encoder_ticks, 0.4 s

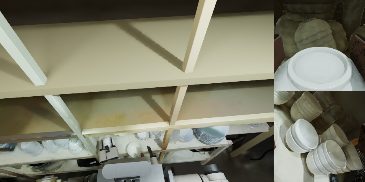R joints -94 65 -109 96 -80 -139, 274 -97 191, 97 17 -19, 25 -57 78, 84. L joints 71 66 -102 -114 -97 78, 412 221 128, 98 20 -6, 20 -98 0, 69. Camera -61 -37 1289, 66 -3 -75, -7 -100 -3
982,2787,805,3143,1139,468,84,2858,2795,886,748,944,2935,69

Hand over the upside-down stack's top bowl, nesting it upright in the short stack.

982,2787,805,3143,1139,468,84,2857,2796,889,753,945,2933,41
